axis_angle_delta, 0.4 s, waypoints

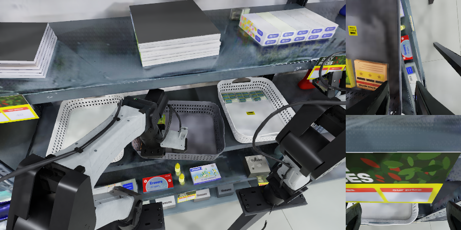R 192 -393 315, 85 0 -53, 0 -100 1, 98. L 172 114 101, 14 -18 -97, -97 19 -17, 33. Camera -176 124 662, 66 -10 -74, -16 -99 0

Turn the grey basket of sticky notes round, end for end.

right position: 0.0 0.0 0.0
left position: 0.2 1.3 0.2; rotation: -0.96 0.02 -0.29 5.7; gripper: 3.4
